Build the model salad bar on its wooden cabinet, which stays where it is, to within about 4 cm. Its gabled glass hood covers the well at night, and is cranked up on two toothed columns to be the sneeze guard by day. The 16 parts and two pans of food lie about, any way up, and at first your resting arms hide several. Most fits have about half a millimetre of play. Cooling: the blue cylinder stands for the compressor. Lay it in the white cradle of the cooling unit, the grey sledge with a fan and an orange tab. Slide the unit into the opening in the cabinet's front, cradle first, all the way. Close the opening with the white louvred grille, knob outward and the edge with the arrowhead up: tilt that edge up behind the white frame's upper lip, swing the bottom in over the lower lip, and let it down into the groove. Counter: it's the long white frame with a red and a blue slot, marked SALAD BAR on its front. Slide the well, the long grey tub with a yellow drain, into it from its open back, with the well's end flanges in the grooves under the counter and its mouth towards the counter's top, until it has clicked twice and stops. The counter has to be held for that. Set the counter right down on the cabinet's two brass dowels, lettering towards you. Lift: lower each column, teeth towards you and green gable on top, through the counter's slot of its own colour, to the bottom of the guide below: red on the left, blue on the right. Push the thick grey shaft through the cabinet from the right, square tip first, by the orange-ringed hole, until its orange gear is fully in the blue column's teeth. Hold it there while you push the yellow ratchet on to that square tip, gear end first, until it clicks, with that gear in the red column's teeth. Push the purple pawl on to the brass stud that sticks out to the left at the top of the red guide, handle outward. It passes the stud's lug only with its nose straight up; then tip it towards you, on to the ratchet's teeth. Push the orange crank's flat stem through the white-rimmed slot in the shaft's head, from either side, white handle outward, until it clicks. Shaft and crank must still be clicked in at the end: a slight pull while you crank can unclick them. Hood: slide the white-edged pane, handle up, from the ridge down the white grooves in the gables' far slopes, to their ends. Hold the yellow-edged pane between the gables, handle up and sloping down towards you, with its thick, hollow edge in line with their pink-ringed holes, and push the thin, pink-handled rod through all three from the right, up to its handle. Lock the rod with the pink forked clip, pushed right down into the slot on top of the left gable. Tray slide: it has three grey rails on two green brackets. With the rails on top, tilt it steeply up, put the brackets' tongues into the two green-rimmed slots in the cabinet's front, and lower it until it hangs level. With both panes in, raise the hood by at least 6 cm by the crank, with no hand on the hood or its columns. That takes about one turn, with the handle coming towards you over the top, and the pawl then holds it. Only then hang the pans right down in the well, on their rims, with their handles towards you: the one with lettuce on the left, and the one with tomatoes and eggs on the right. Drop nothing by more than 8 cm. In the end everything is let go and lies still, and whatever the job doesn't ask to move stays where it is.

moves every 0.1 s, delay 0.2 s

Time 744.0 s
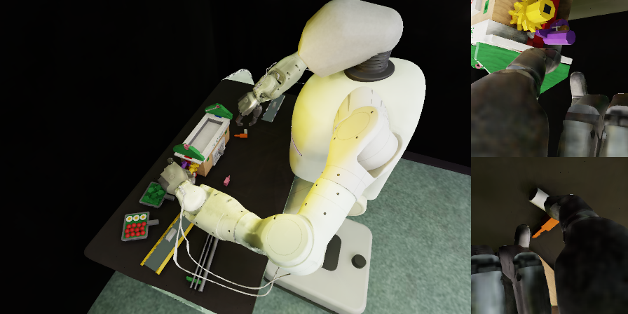C549 R513706474499600498600501496029e598620516 L448680384491571570412461528022e531631296

R499507499
R500505499
R500505499
R499505499
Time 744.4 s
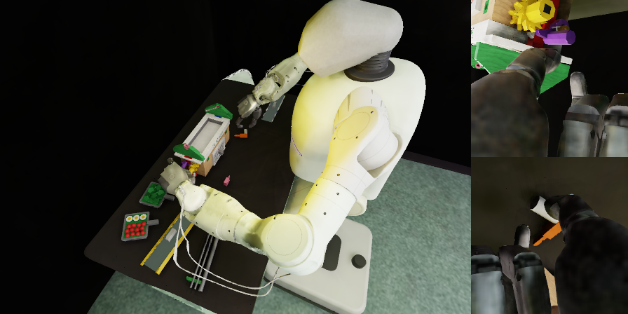C549 R513709474499600498600501496029e598621515 L448680384491571570412461528022e531631296

R499505499
R500504499
R500504499
R499504500
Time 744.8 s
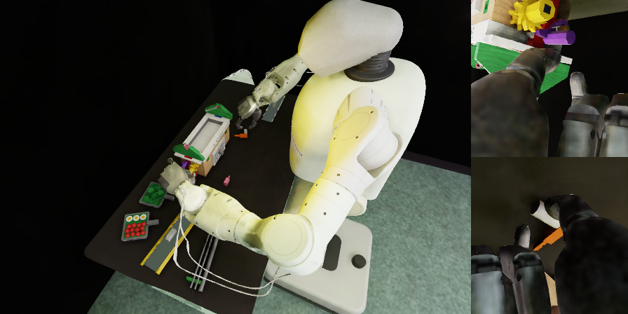C549 R513711474499600498600501496030e597622515 L448680384491571570412461528022e531631296

R499503499
R500503499
R500503499
R500503499
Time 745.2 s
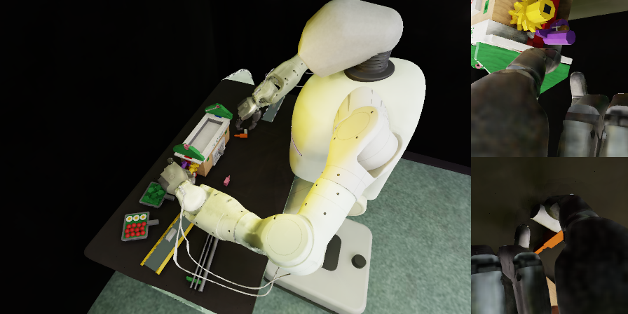C549 R513712474499600498600501496030e596623515 L448680384491571570412461528022e531631296

R499503499
R499503500
R500503500
R500502498499500500488
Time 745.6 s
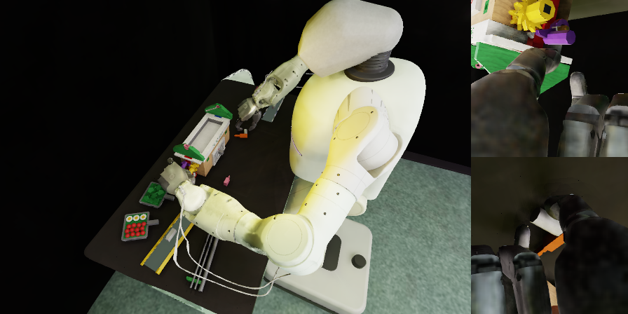C549 R513714474499600498600501496030e596623514 L448680384491571570412461528022e531631296

R499501496499500500488
R499501496500499500494
R499500498500500500488
R499500499500500500487
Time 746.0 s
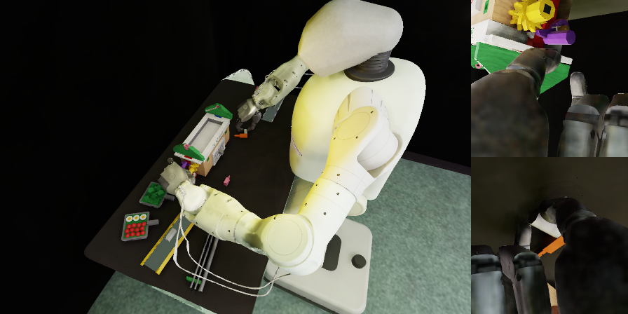C549 R513714473499600497600501497019e596624514 L448680384491571570412461528022e531631296

R500500500500500500495
R500500500500500500495
R500500500500500500495
hold
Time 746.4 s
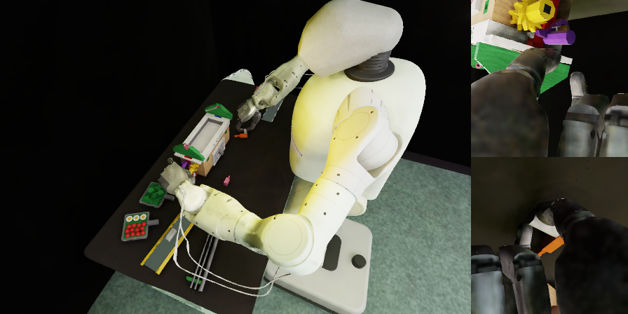C549 R513714473499600497600501497013e595624514 L448680384491571570412461528022e531631296

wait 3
R500497499
R500493499
R500483501
R500475501
R499485501
R500497501
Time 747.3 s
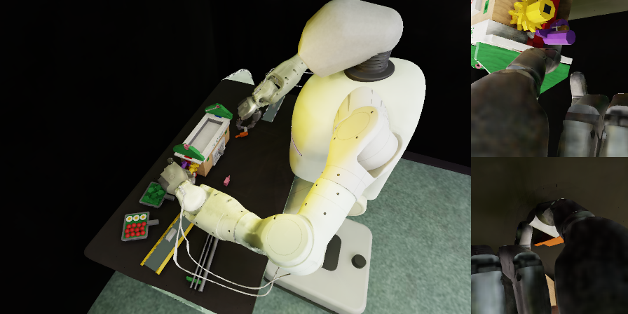C549 R513709473499600497600500497013e597622515 L448680384491571570412461528022e531631296

R501500500
hold
hold
R502499476496491502490e495500499
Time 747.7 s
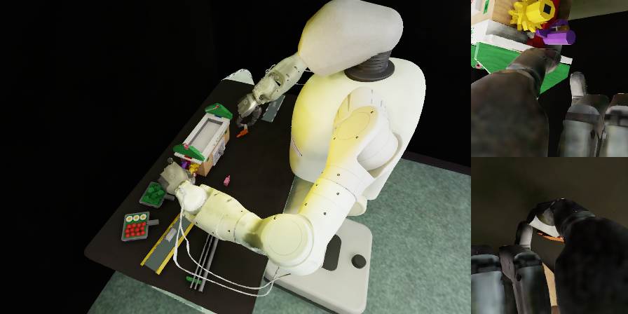C549 R513707473499600498600501497013e597620515 L448680384491571570412461528022e531631296

R510496433490475507490e487498498
R515493426489472508490e486498497
R509496464494486503490e493499498
R501499493
hold
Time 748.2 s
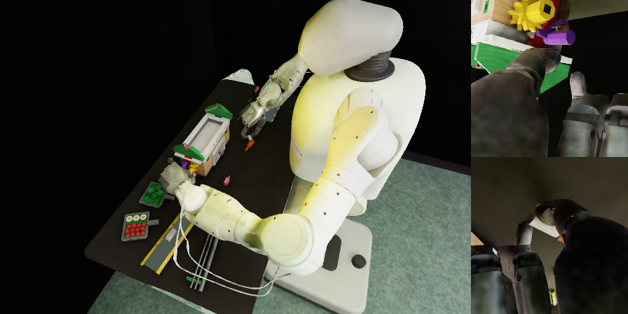C549 R517706452494599485597509524013e594620515 L448680384491571570412461528022e531631296

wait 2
R499499492500496501490e495500499
R499499473498485504490e482498495
R502499452497470506490e467495490
R510500443498458507490e454490483
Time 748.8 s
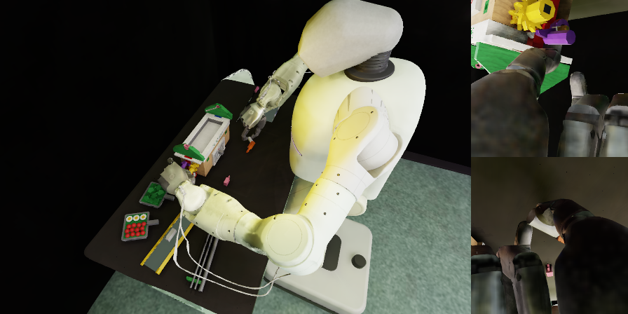C549 R517705448494598483594511531013e590619513 L448680384491571570412461528022e531631296

R521504448501449507490e448482477
R531509466506444506490e448476472
R534512490511444504490e453472469
R529513512514450502490e461472469
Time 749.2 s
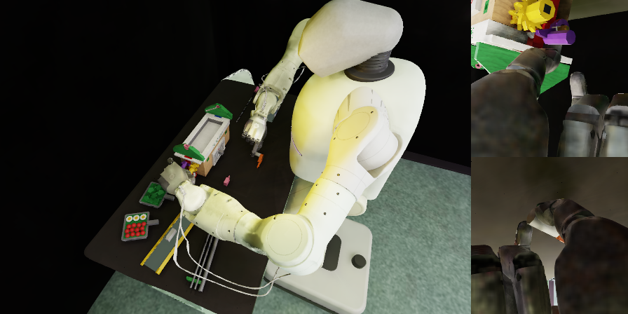C549 R523707427498598480553518583013e573614506 L448680384491571570412461528022e531631296

R519510523513461501490e472476474
R509505520509476501490e484484484
R503501508503491500490e494494494
hold
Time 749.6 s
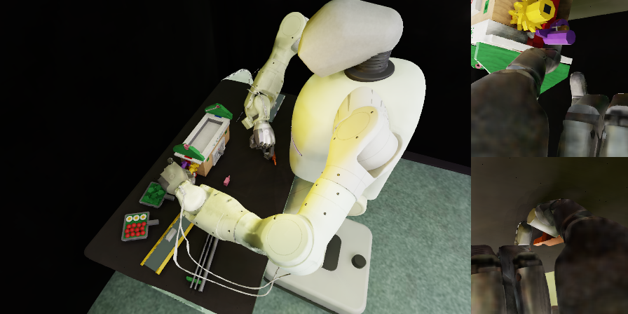C549 R533711432503600498491502600013e558604495 L448680384491571570412461528022e531631296

hold
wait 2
R500502500
R500503500
R500503500e491491488
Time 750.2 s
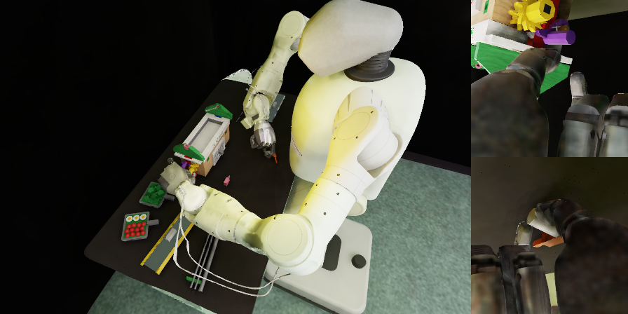C549 R534711433503600499486501599013e556602493 L448680384491571570412461528022e531631296

R500503500e488487484
R499502500
R500503500501499500490
R500503501e491493487
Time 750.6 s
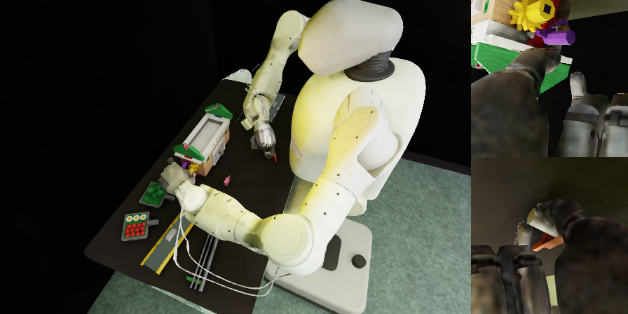C549 R534713433503600499486501599013e554600489 L448680384491571570412461528022e531631296

R500503501e490491485
R499502500
R500500500
R500500500
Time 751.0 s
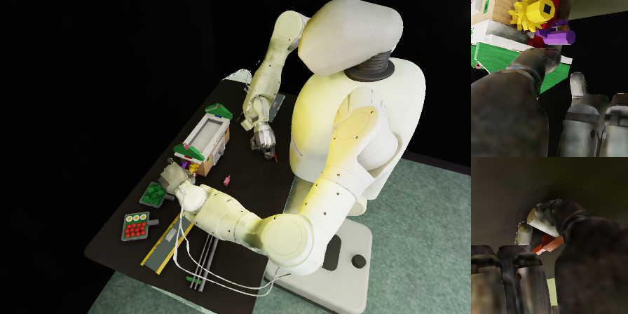C549 R534714433503600500485500599013e551598486 L448680384491571570412461528022e531631296

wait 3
R500500500500500500519
R500500500500500500519
R500500500500500500513
hold
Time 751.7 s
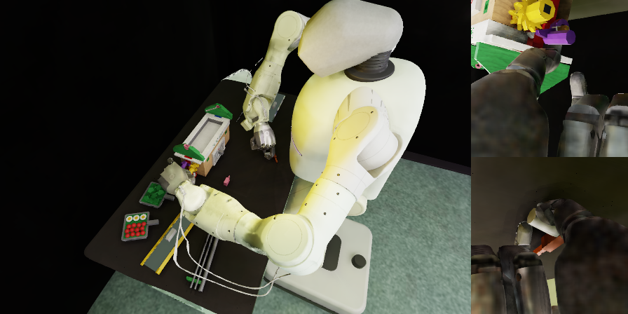C549 R534714433503600500485500599020e551598485 L448680384491571570412461528022e531631296

hold
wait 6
R498486500
R496472501
R496467501
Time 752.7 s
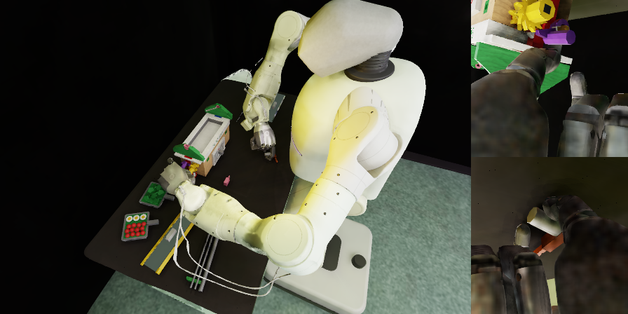C549 R534713433504600500485500599027e551597485 L448680384491571570412461528022e531631296

R498466501e504465493
R499464501e505462491
R499462500
R499478501
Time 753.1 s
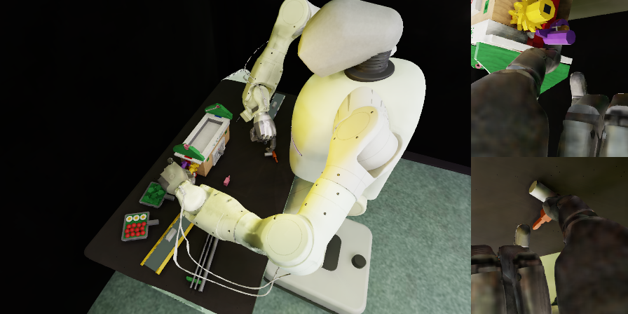C549 R533699433504600500486501599027e553585485 L448680384491571570412461528022e531631296

R499494501
hold
hold
R496499504500501501500e502499502
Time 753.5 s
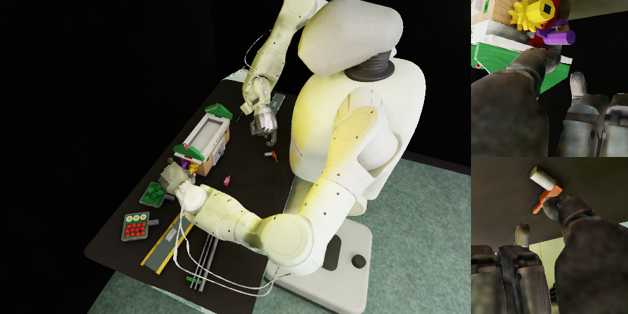C549 R533691433503600500485500599027e556578485 L448680384491571570412461528022e531631296

R486495514500504503500e507498509
R474489528500509506500e515495518
R465483544501513509500e524494525
R459477558501517512500e532494531
R458472572501520513500e540495534
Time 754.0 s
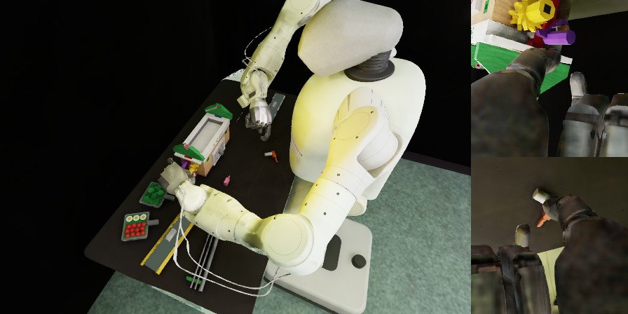C549 R525688442497600500495500600027e561577490 L448680384491571570412461528022e531631296

R463469584500523514500e547498535
R472466593499525515500e553502535
R483466599499526515500e558508532
R496469602499526514500e561514528
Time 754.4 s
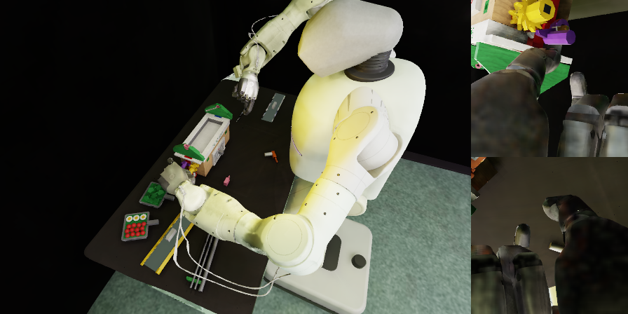C549 R508676475478597505526501597027e578575504 L448680384491571570412461528022e531631296

R510475600497526513500e561519523
R522482594496526513500e559524517
R530490585496525511500e556528512
R535498573495523510500e550531506
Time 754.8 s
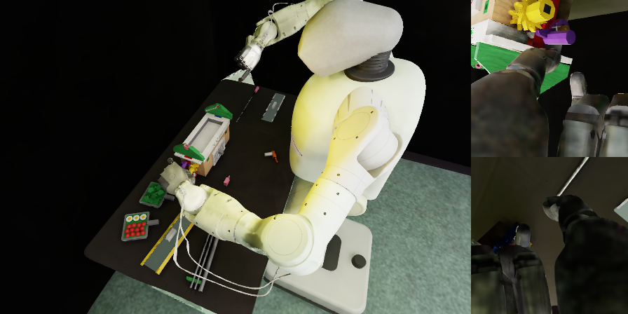C549 R508664518462591514559512580027e603582515 L448680384491571570412461528022e531631296

R538505561494520508500e543531502
R535509548494517507500e535530499
R530511535495514506500e528525497
R523511523496510504500e520519497
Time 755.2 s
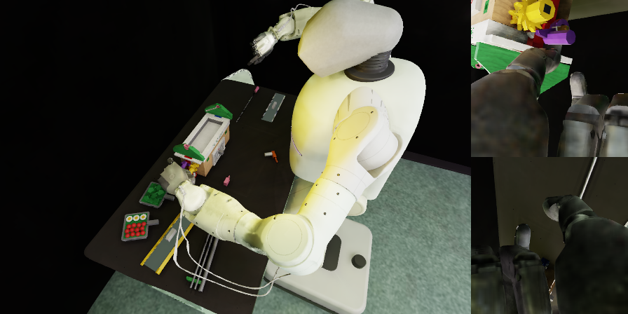C549 R523663547455587521579527556027e623594518 L448680384491571570412461528022e531631296

R513506513498505502500e510511498
R506503504e504504499
hold
hold
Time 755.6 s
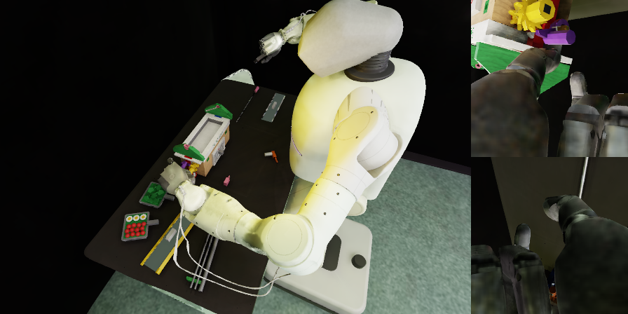C549 R531667556454586523583533544027e630601517 L448680384491571570412461528022e531631296

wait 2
L500499501e500500500
L500496503502500499500e499500501
L499492506504499498500e499499501
L499488509506498498500e498499501
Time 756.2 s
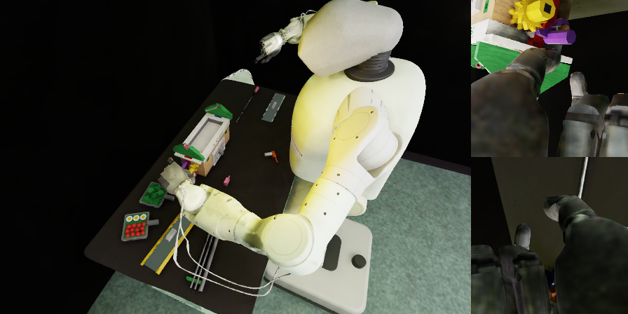C549 R531667556454586523583533544027e630601517 L448680384491570571412461527022e531630296

L499484511509497497500e498499501
L499481513511497496500e498499502
L498478514512496495500e497499502
L498476515513495494500e497498502
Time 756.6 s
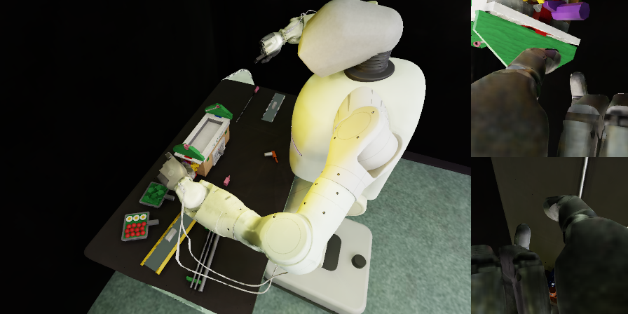C549 R531667556454586523583533544027e630601517 L448674388492562578410462520022e530630296

L498474515514495493500e496498503
L498473515515495491500e496498503
L498472515515495490500e495497503
L498473515516494489500e495497503
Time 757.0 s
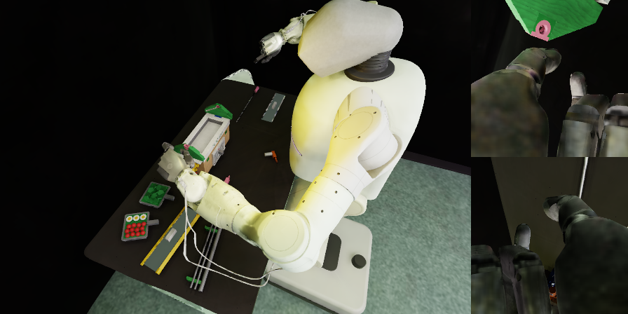C549 R531667556454586523583533544027e630601517 L447663395491546588405469506022e529629297

L498474514516494487500e495497504
L498476513516495486500e495496504
L499478512516494485500e494496504
L500481512516494483500e495496504
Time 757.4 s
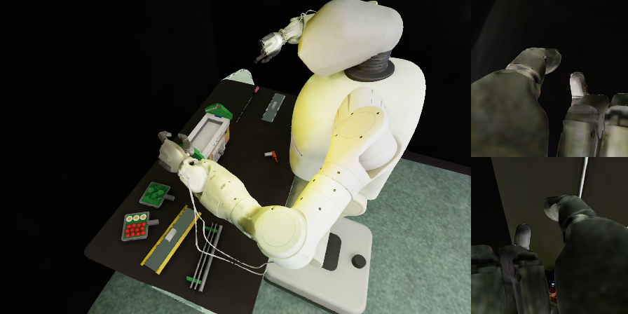C549 R531667556454586523583533544027e630601517 L446652401489525596401487492022e527628299

L501484512515495482500e495496504
L503487513514496481500e494495504
L505491513513496479500e494495504
L507495513511496478500e495495504
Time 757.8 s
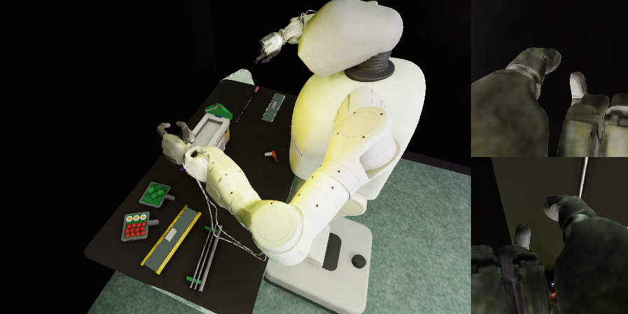C549 R531667556454586523583533544027e630601517 L446644406485505599403517484022e525626300

L509498513510497478500e495495504
L512501513510498477500e495494504
L515504514508498476500e495494504
L518506515507499476500e495494504
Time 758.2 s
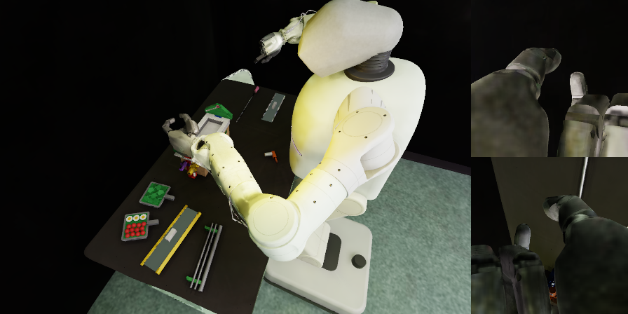C549 R531667556454586523583533544027e630601517 L449643411479494598415551485022e522624302

L522508515506500477500e495494504
L524509514504500477500e496494503
L526509513503501477500e496495503
L529510513503502478500e496495503
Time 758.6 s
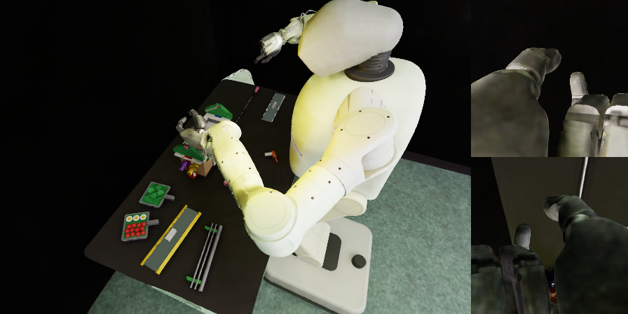C549 R531667556454586523583533544027e630601517 L458646417475492597439579491022e520621303

L530510512502502479500e496494503
L531509510500502480500e496494503
L531508509500502481500e497495503
L530508508500503482500e497496503
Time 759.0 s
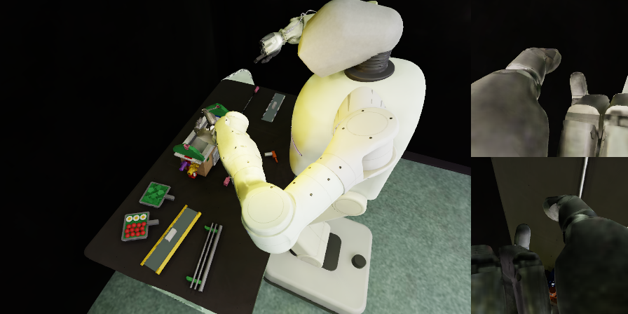C549 R531667556454586523583533544027e630601517 L470650423475497597468595495022e519619304

L528507507499503484500e497496502
L526505505499502486500e498496502
L524504504499502488500e498497502
L521504503499502490500e498497501
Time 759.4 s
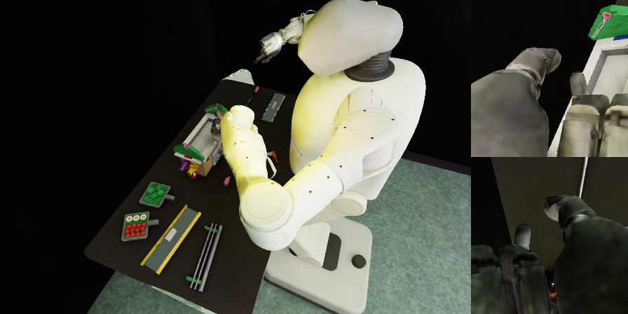C549 R531667556454586523583533544027e630601517 L483653426479504598494600495022e518617305

L517503502499502492500e499498501
L512502501499502494500e499498501
L507501501499501496500e499499501
L502500501e499500501
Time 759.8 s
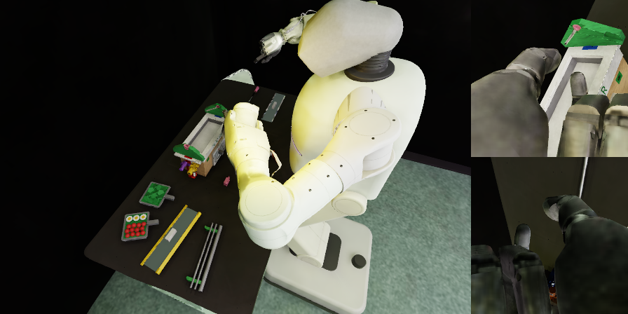C549 R531667556454586523583533544027e630601517 L491655427483508598507600493022e517616306

hold
hold
hold
hold
